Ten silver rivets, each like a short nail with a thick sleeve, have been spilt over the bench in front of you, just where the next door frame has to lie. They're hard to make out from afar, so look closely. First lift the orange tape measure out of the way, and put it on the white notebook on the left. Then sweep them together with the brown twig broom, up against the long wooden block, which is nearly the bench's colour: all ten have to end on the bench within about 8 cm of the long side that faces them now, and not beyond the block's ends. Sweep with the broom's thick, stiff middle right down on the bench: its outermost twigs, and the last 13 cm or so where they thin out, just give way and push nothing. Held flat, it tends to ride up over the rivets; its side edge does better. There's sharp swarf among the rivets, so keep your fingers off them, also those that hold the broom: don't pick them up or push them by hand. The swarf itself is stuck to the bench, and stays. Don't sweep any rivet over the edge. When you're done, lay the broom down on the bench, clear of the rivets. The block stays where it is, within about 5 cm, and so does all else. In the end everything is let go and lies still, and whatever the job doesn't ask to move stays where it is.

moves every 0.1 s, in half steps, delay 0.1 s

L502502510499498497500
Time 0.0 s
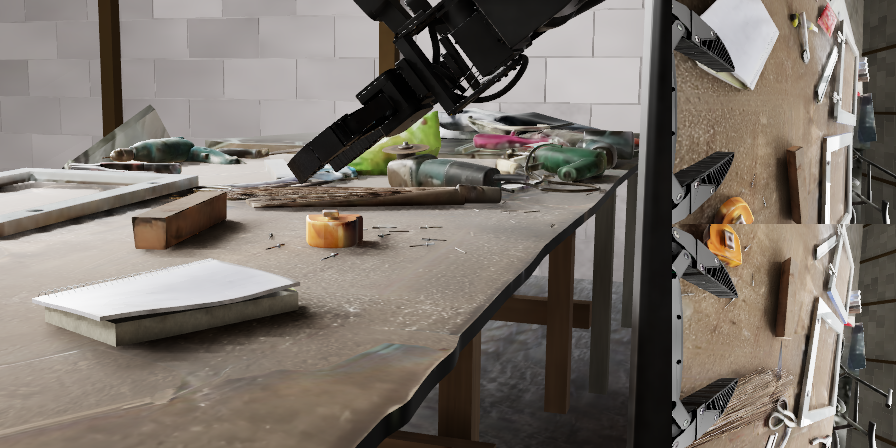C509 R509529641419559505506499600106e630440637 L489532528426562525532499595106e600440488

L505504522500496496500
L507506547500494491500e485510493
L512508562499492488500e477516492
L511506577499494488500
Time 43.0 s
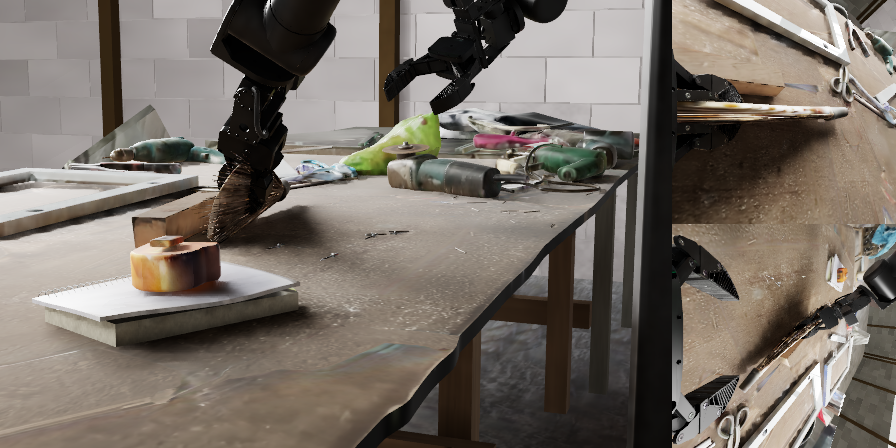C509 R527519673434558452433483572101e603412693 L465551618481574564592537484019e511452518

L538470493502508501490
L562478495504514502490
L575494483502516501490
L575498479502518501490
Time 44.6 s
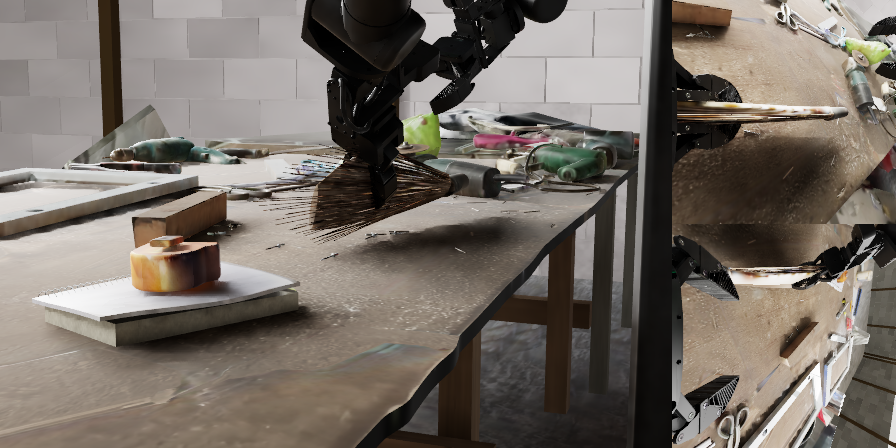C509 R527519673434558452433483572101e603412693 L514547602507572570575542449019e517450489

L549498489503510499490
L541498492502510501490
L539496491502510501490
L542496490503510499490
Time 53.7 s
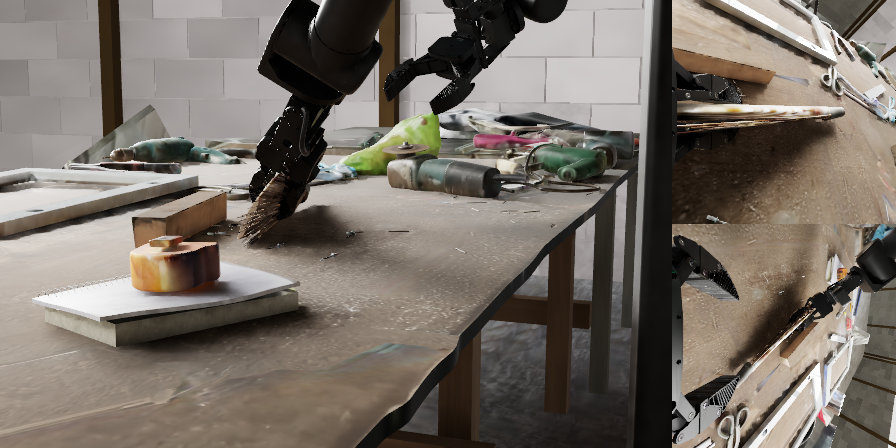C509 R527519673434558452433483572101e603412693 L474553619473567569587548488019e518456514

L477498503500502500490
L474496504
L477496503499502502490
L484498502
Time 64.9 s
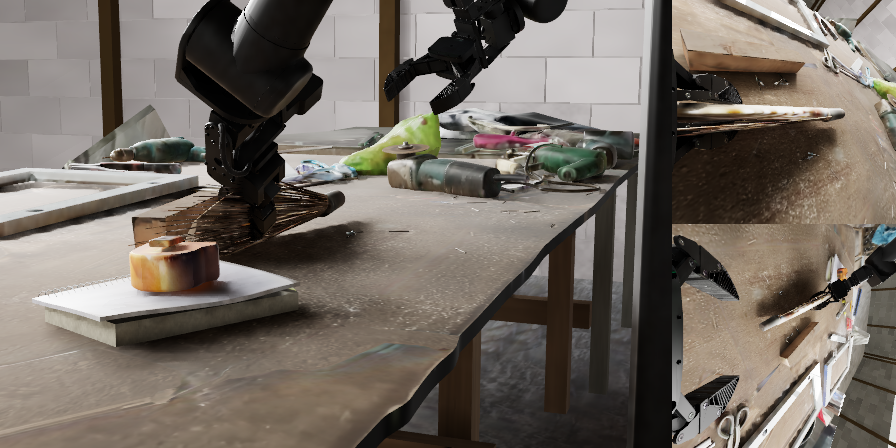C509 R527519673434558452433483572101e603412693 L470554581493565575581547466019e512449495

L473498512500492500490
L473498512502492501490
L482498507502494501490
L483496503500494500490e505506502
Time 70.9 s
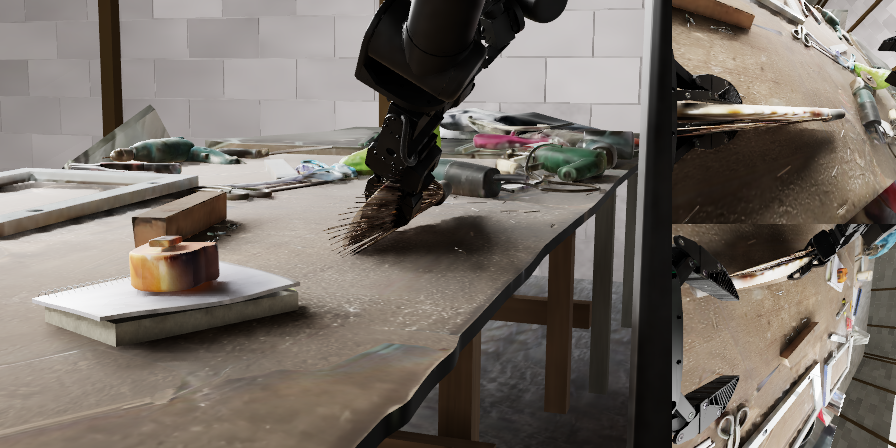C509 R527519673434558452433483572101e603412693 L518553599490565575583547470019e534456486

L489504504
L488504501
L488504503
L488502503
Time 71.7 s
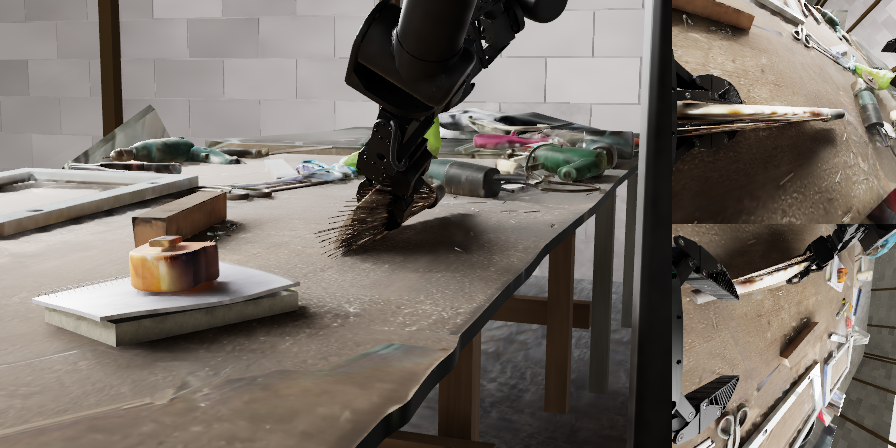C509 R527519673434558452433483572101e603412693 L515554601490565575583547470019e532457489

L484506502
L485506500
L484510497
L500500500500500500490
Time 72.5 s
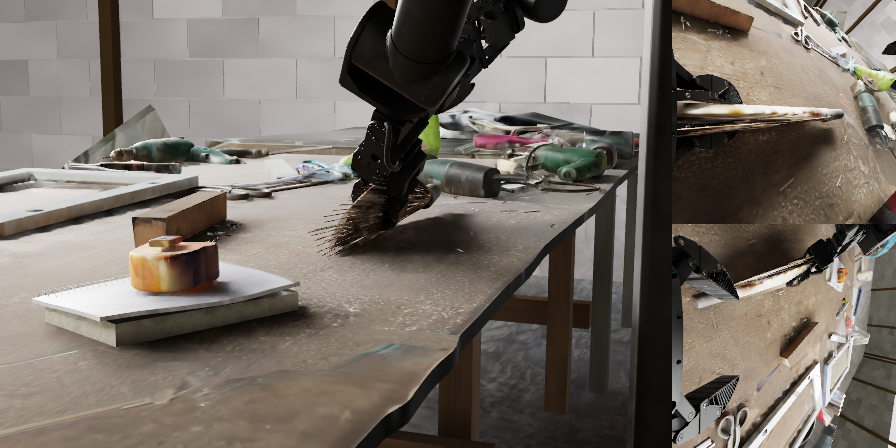C509 R527519673434558452433483572101e603412693 L513554602490564576583548470019e532457490

L495502502
L492500503
L482500505501496498490
L473500506501494498490
L468500508498492499490
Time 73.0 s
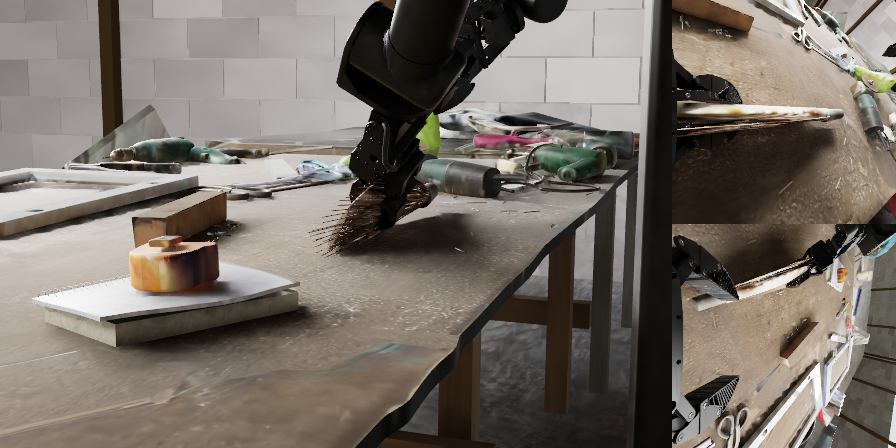C509 R527519673434558452433483572101e603412693 L512554603490564576583547471019e531457491

L466500507498494499490
L467500509500494500490
L466500507499494502490
L468500508499494502490
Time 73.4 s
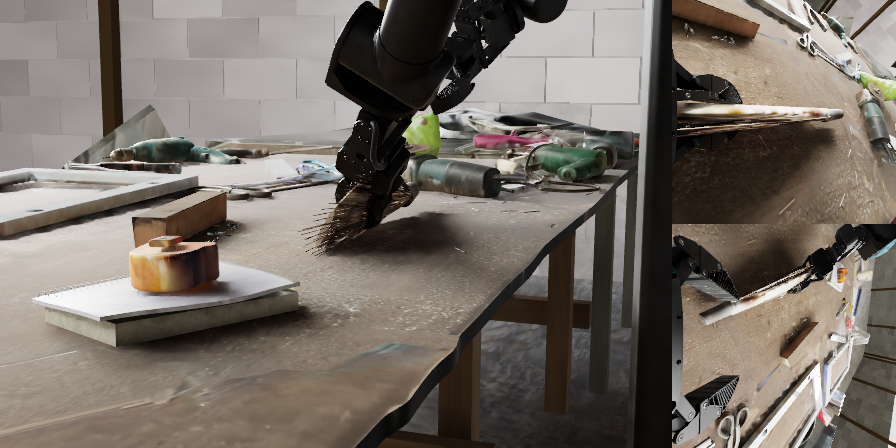C509 R527519673434558452433483572101e603412693 L507554605488565575585546474019e530457493

L468500508500494500490
L466500507
L466500507500494500490
L466500507500492500490
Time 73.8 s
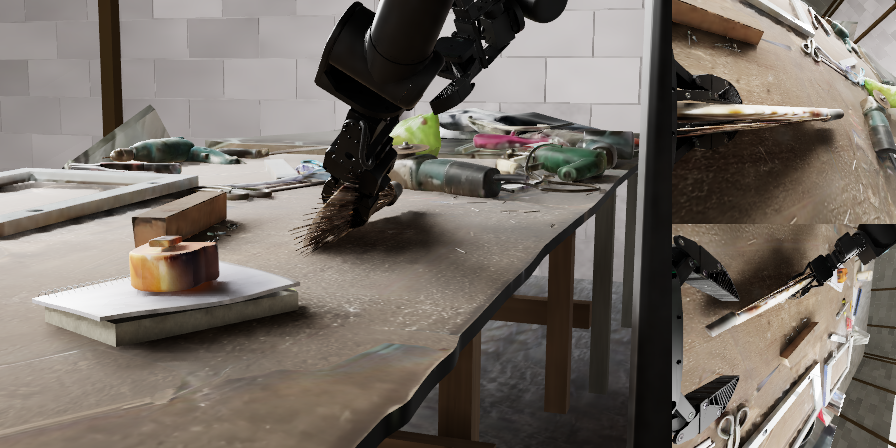C509 R527519673434558452433483572101e603412693 L502554607486565575585546476019e529458496

L469500506500492500490
L467500505499494502490
L465500504499494502490
L465500504500494500490
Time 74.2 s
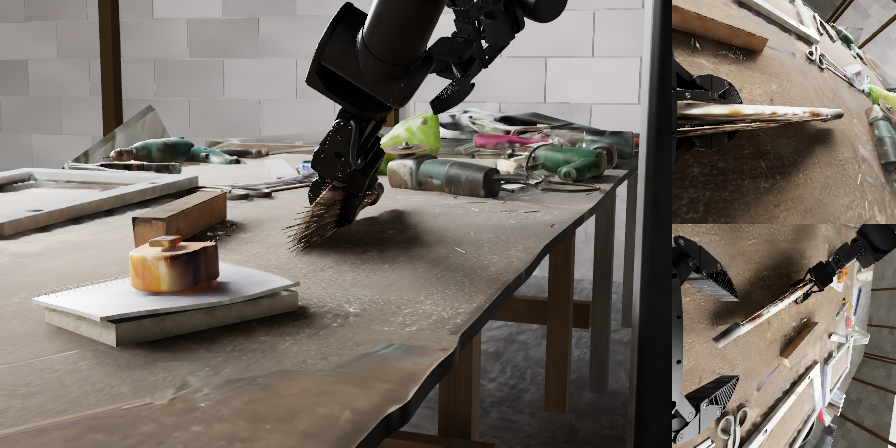C509 R527519673434558452433483572101e603412693 L497554608482565574586547480019e528458498

L467500505500494500490
L467500505500494500490
L467500505500494500490
L465500504
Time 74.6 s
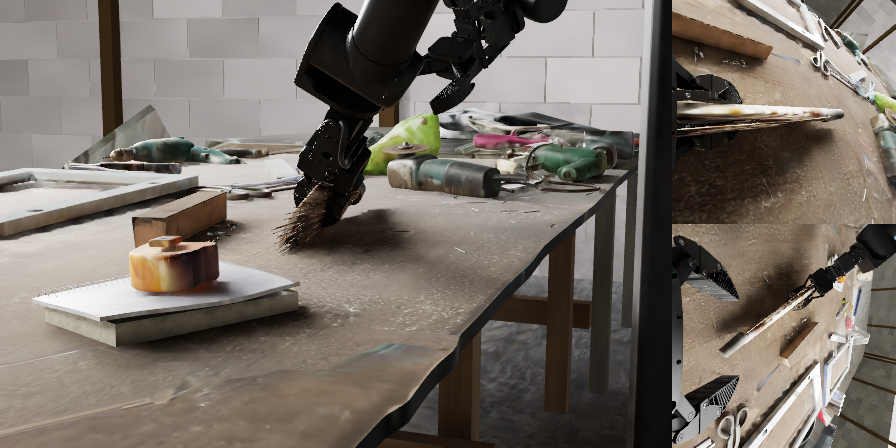C509 R527519673434558452433483572101e603412693 L491554610480565574587547483019e527458500

L465500504500496500490
L463500503
L466500502500496500490
L464500502
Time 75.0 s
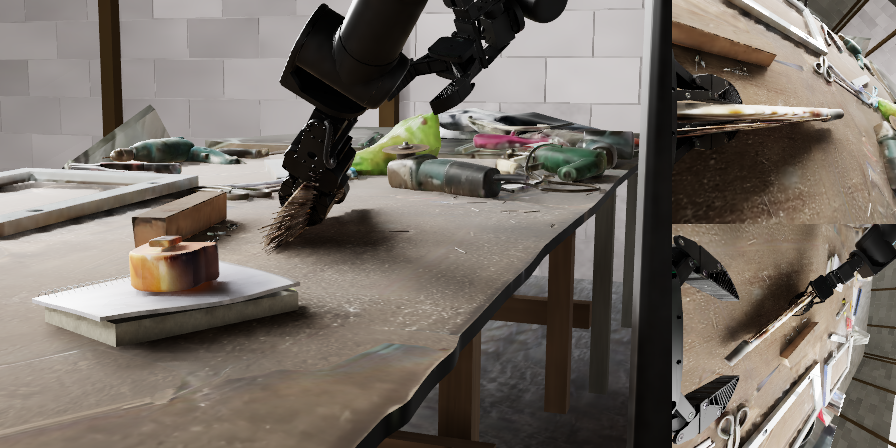C509 R527519673434558452433483572101e603412693 L486554611479564573587546485019e525458503

L466500502500496500490
L464500502
L464500502
L462500503
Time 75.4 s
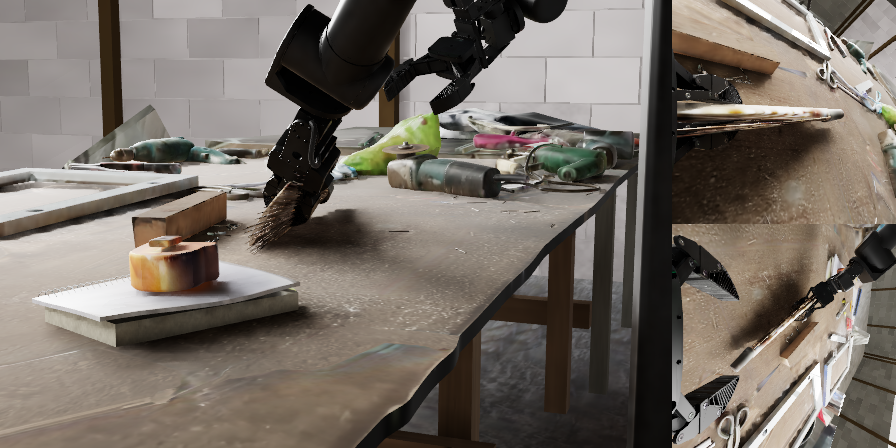C509 R527519673434558452433483572101e603412693 L480554612478564573587546486019e523458506

L462500503
L462500501
L464500502
L474500499
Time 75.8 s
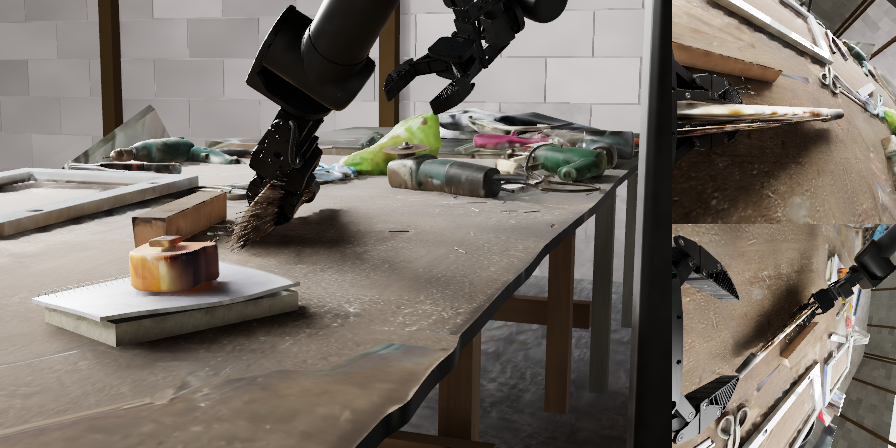C509 R527519673434558452433483572101e603412693 L474554613478564573587546486019e521457510

L477500498
L480500500
L478500501500500500490
L480500500
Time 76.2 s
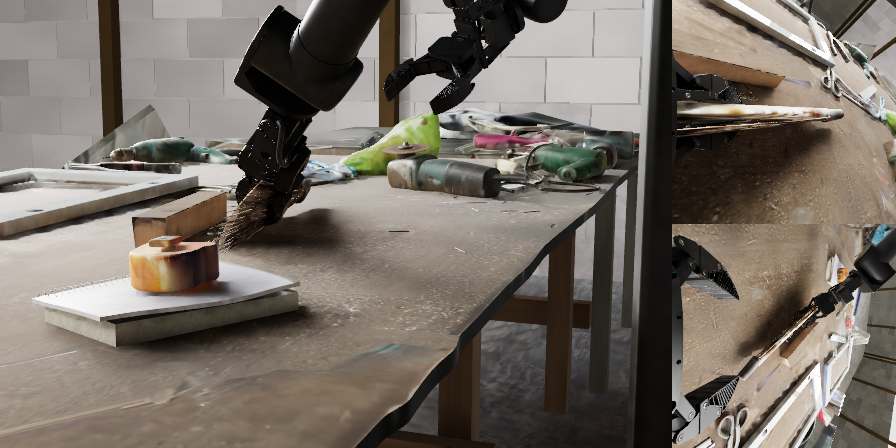C509 R527519673434558452433483572101e603412693 L471554613478564573587547486019e519456512

L486500498
L486500498
L483500499
L481500498
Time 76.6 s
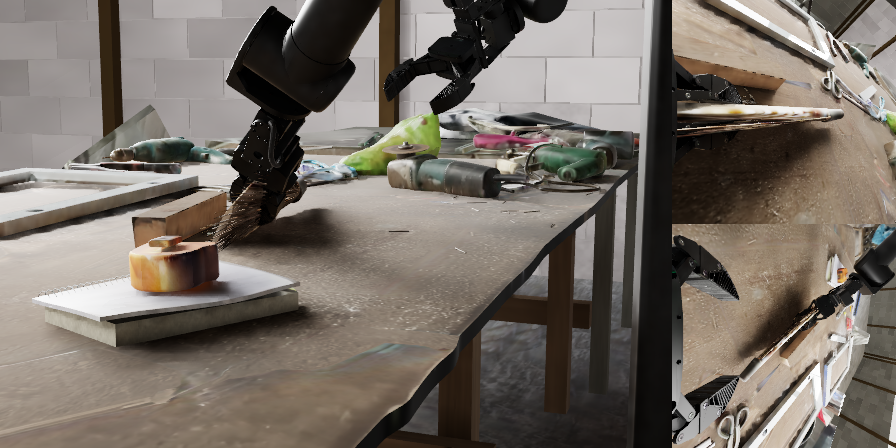C509 R527519673434558452433483572101e603412693 L469554614478564573587547485019e518456514

L487500499
L492500499
L495500498
L495500498
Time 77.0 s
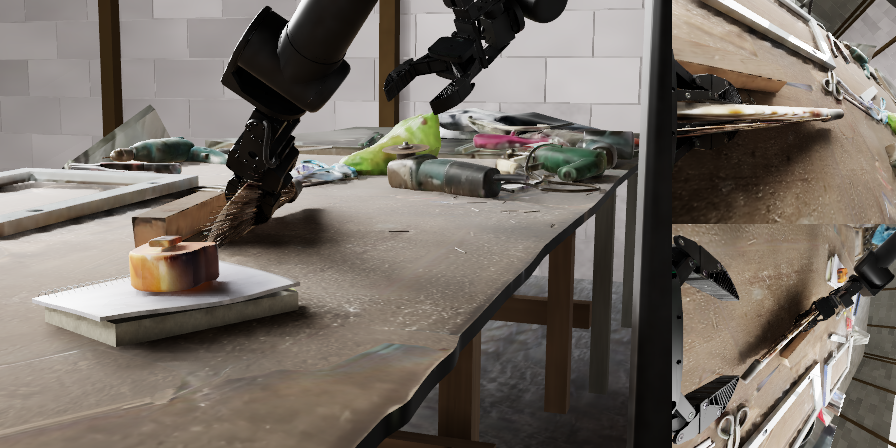C509 R527519673434558452433483572101e603412693 L467554614478564573587547485019e517456515

L495500498
L495500498
L496500498
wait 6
L510486498
L520474496
L537472497499500487490
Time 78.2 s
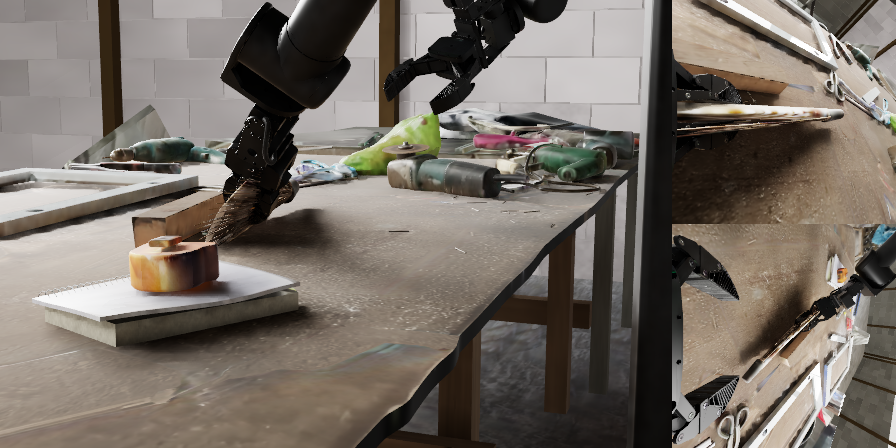C509 R527519673434558452433483572101e603412693 L467553613477565572587547486019e517456513

L547478497498500475490
L546484494499498469490
L545490492500496465490
L546494490498494464490
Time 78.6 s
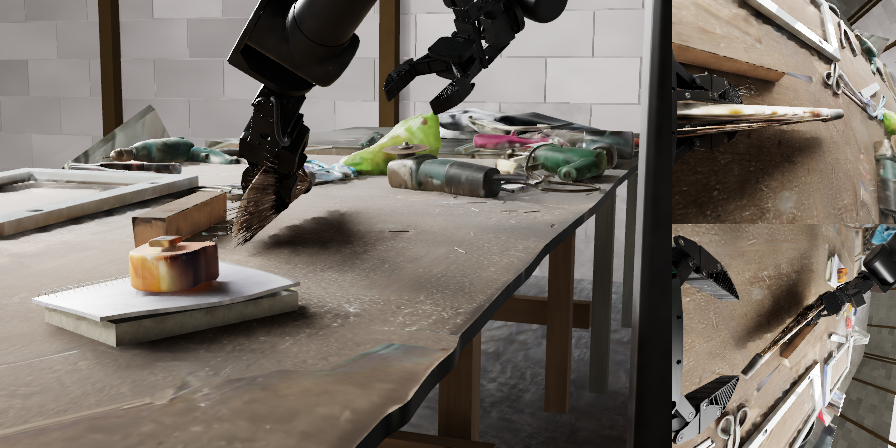C509 R527519673434558452433483572101e603412693 L476550610489570571595529486019e519456505

L545494487498494464490
L546494490498496464490
L544494489498496464490
L544494489498496464490
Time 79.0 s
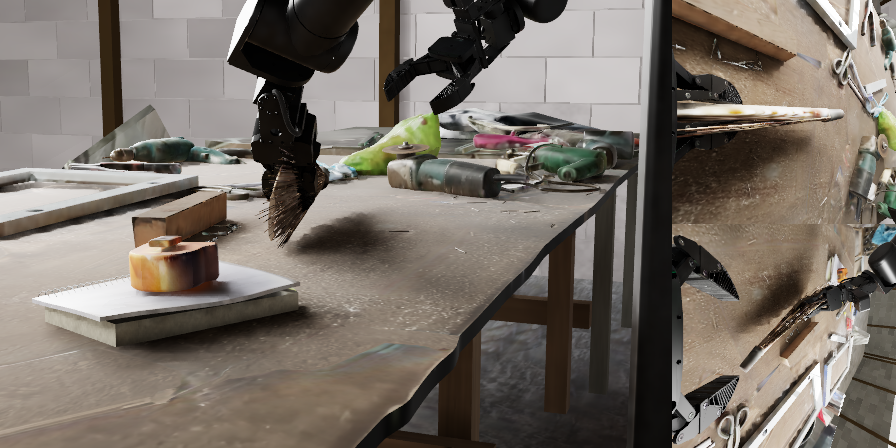C509 R527519673434558452433483572101e603412693 L485550607505572569599502490019e519456503

L544494489498496464490
L545496487498496464490
L545496487497496463490
L545498487497494463490
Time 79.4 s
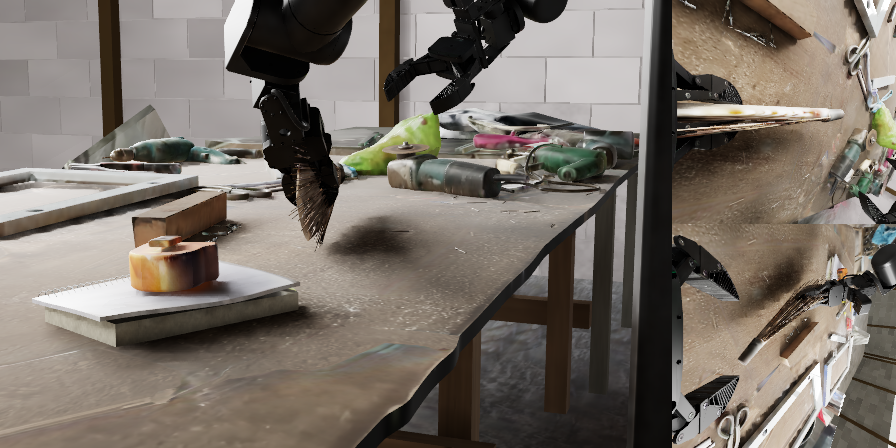C509 R527519673434558452433483572101e603412693 L494549604523570568597475493019e520456502

L544496489498494464490
L545496487497496463490
L541498486496496465490
L524498495498496479490
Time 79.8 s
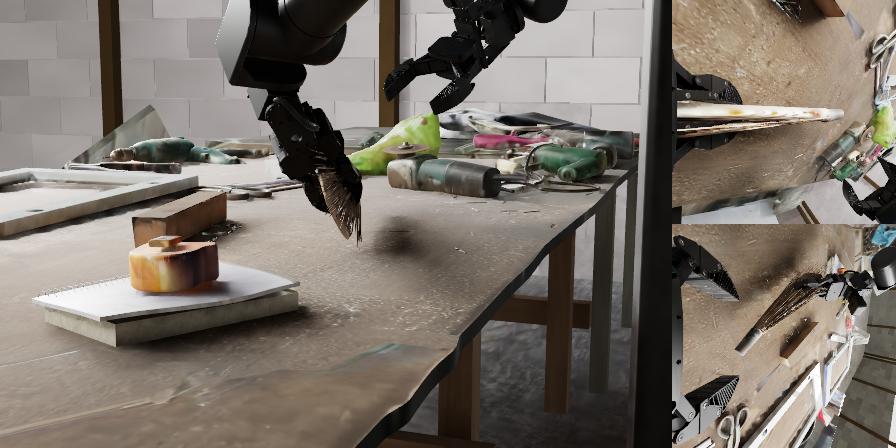C509 R527519673434558452433483572101e603412693 L504548601538563567587450498019e520456504

L520498496498498484490
L524496495500498480490
L522498495499498482490
L517498497499498487490
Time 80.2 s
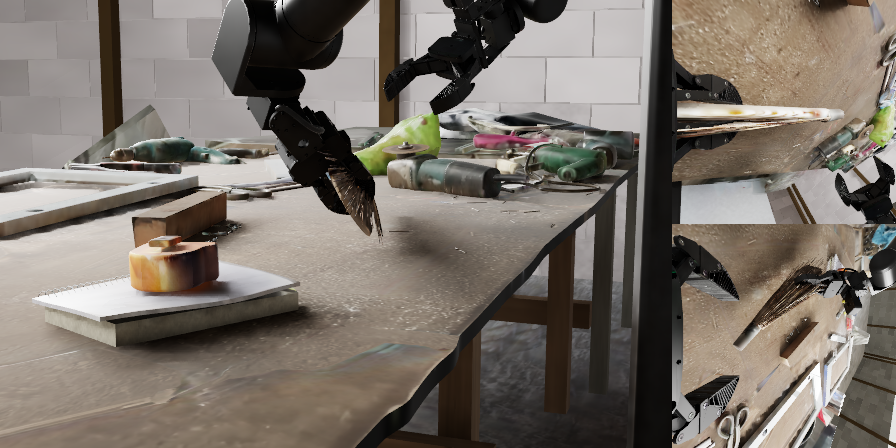C509 R527519673434558452433483572101e603412693 L508548600545558568579439500019e520456505

L513498499500498491490
L512498499500498491490
L514498498500500489490
L516498498500500489490
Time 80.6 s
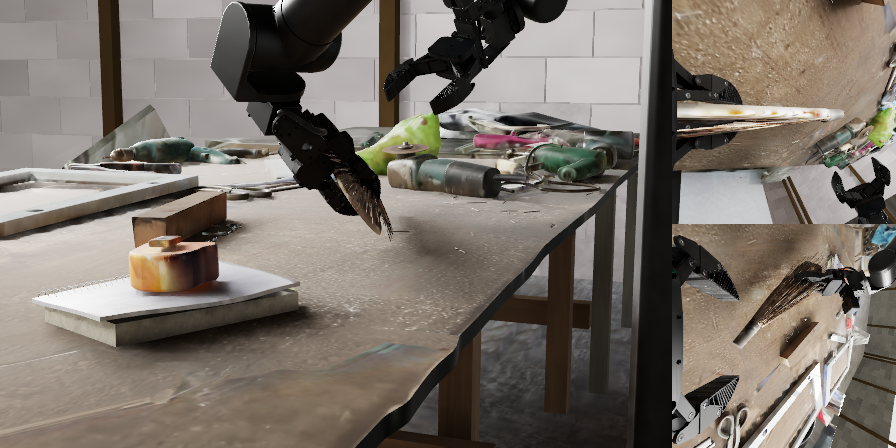C509 R527519673434558452433483572101e603412693 L511548599548556568575433502019e520456506

L516498498500500489490
L512498499499500493490
L504500500
L500498504
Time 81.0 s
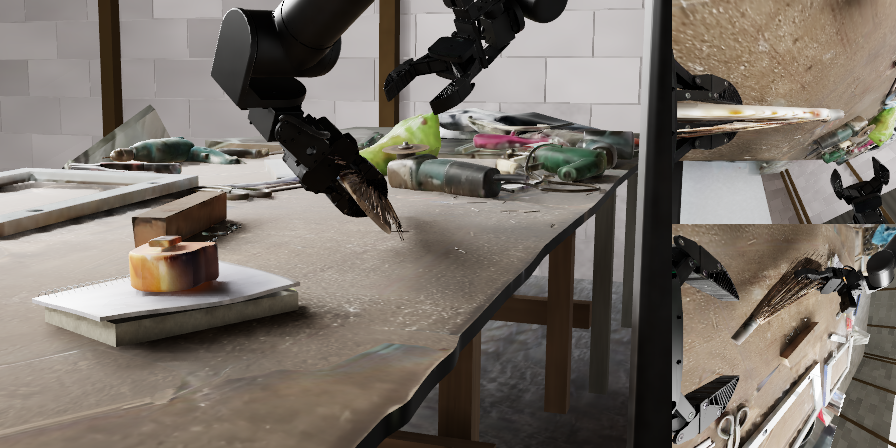C509 R527519673434558452433483572101e603412693 L513548598551553567571429502019e520456507

L502496505
L503498503
L503498503
hold
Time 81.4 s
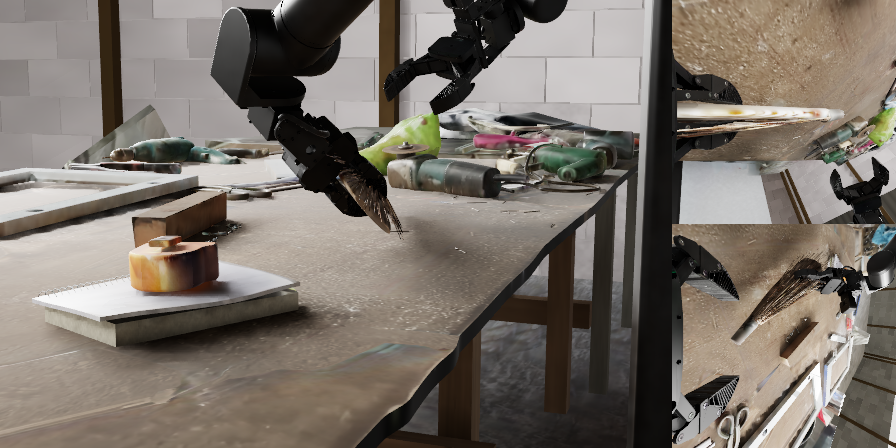C509 R527519673434558452433483572101e603412693 L513548598551553568571429502019e520456507

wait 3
L504504500
L504508500
L507514499
L508518497
L508516497
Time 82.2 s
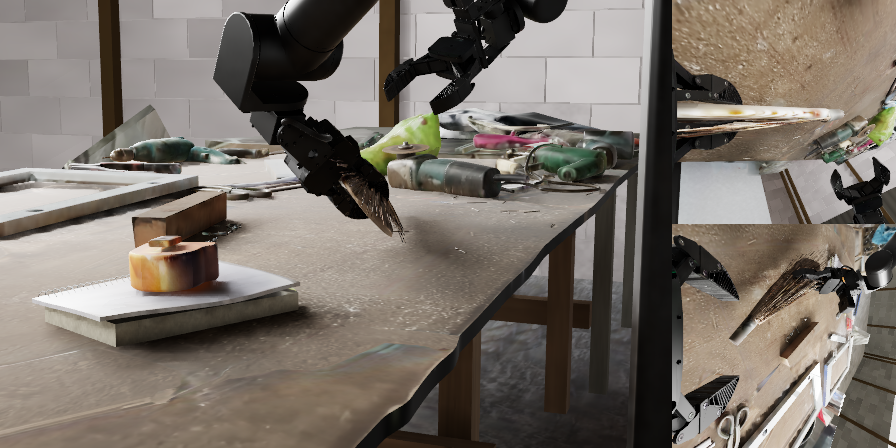C509 R527519673434558452433483572101e603412693 L514549599551553568571429502019e520457508

L506516496
L503510499
L503510497
L505510498
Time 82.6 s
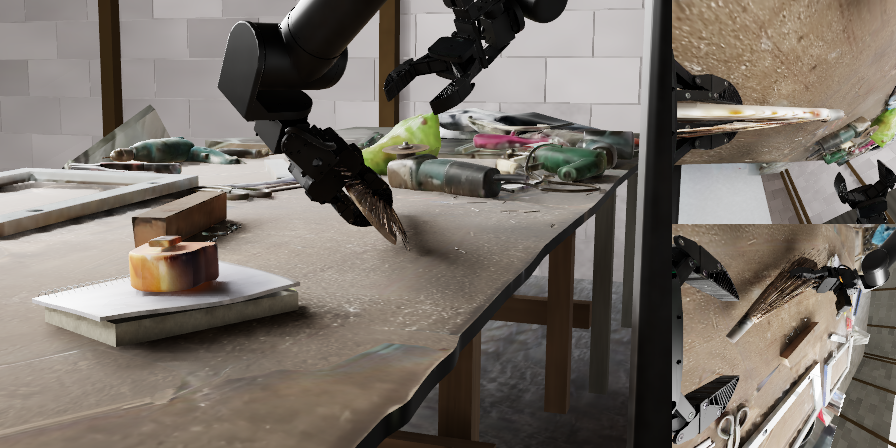C509 R527519673434558452433483572101e603412693 L515551599551553568571429502019e521457510

L505512498
L503508497
L501504498
hold
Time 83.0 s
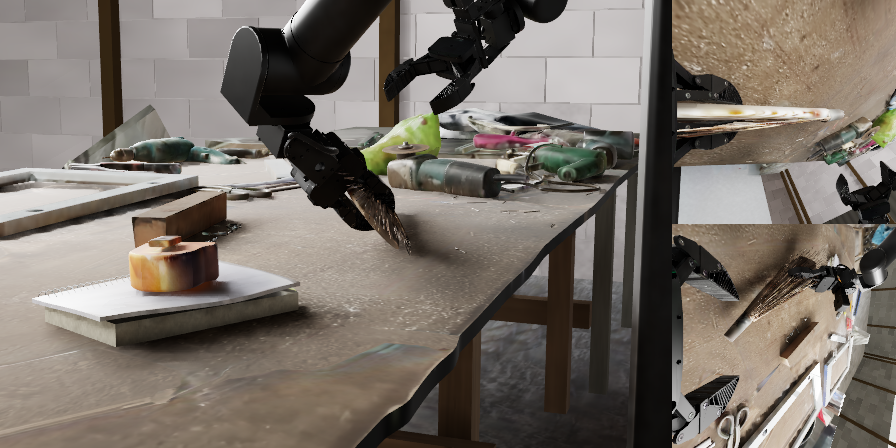C509 R527519673434558452433483572101e603412693 L515553599551553568570429502019e521457511

hold
hold
L495498498500500500540
L490494498500500500540
L477488498500500500536
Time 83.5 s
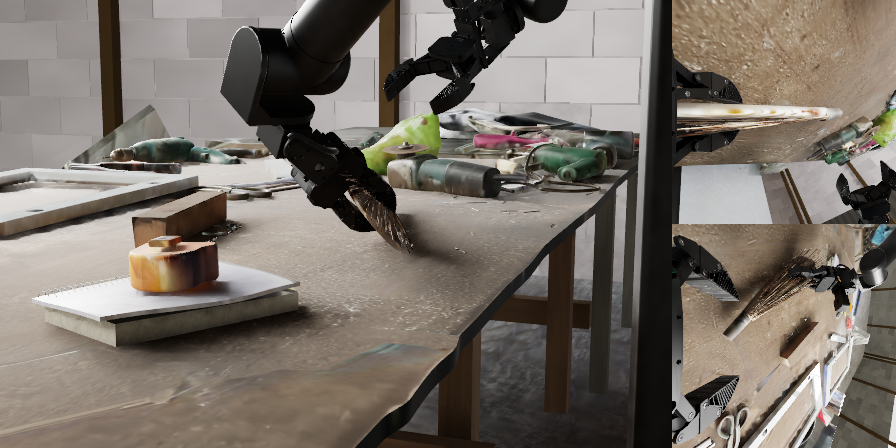C509 R527519673434558452433483572101e603412693 L515552599551553568570429502033e521457511

L466484498500500500518
L455486497499498502507
L453490497
L449496497
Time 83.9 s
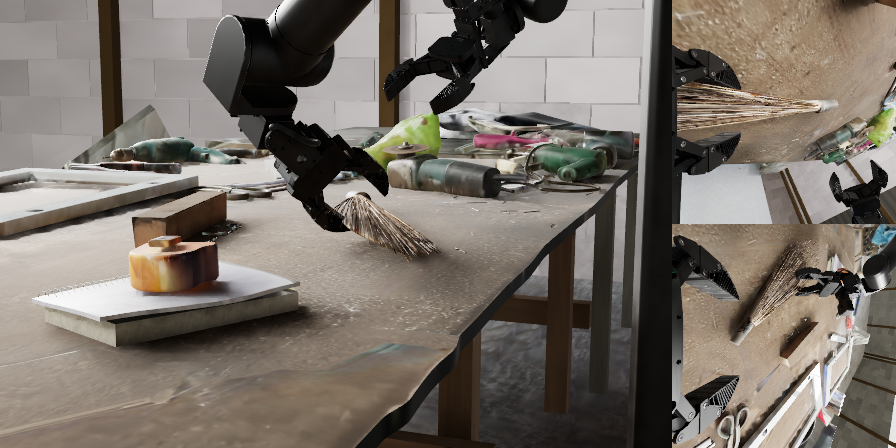C509 R527519673434558452433483572101e603412693 L509550598551552568570429501060e518456512

L444500497
L450490489497500501540
L460480482497500501540
L474462471499498502532
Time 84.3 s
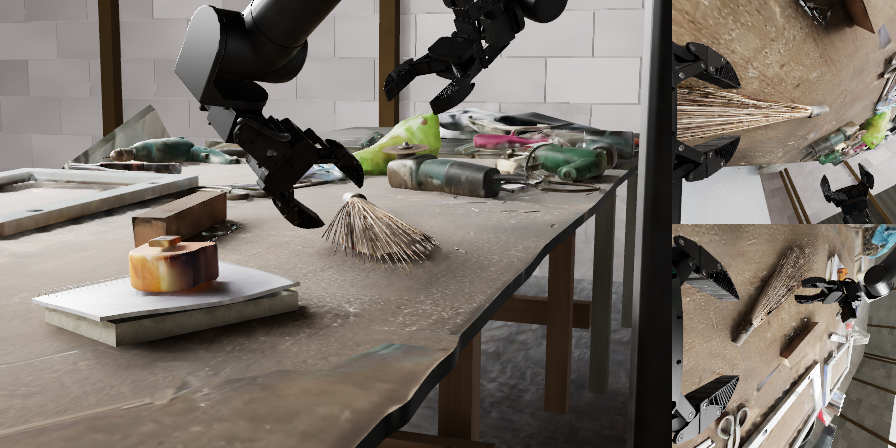C509 R527519673434558452433483572101e603412693 L500547598552552568570429501077e513453515

L485446465500498500515
L492442459
L494440464
L493450471
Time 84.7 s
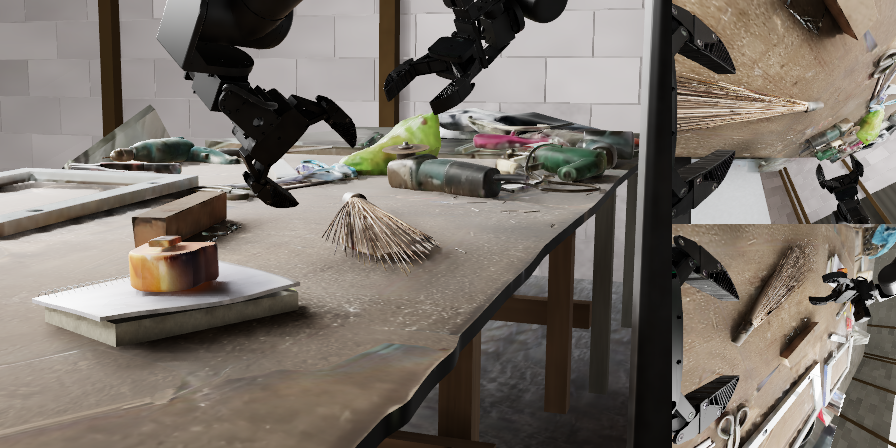C509 R527519673434558452433483572101e603412693 L497537591551552568570429502102e512451503

L494462475
L498480486
L499496493
hold
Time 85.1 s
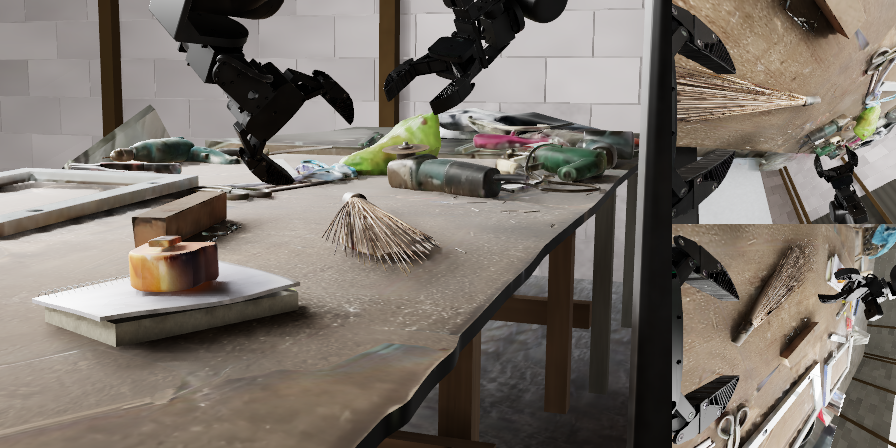C509 R527519673434558452433483572101e603412693 L497530587551552568570429502102e512449495

hold
hold
hold
hold
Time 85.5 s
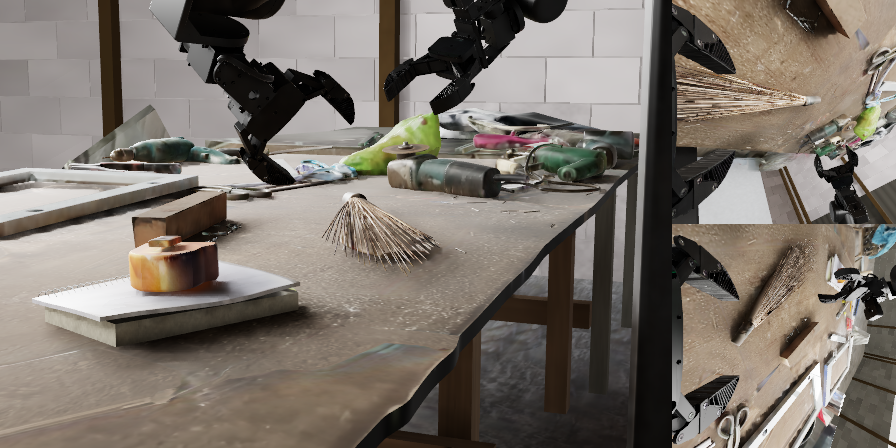C509 R527519673434558452433483572101e603412693 L497530587551552568570429502102e512450495

hold
hold
hold
hold
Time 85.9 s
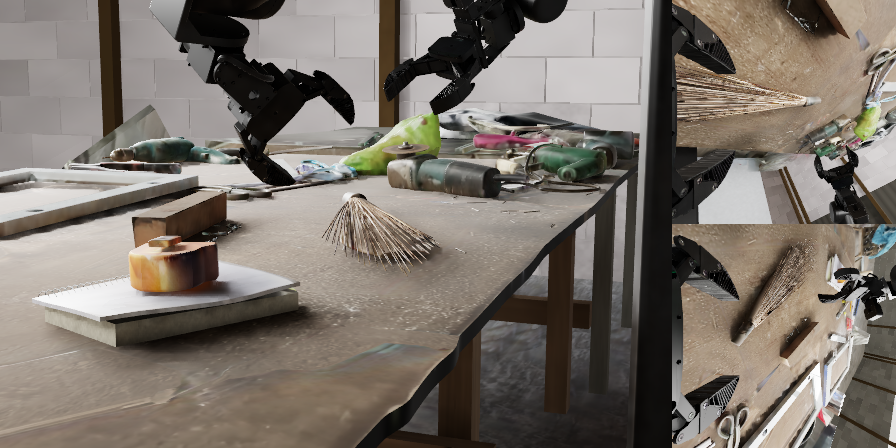C509 R527519673434558452433483572101e603412693 L497531587551553568570429502102e512450495

hold
hold
hold
hold
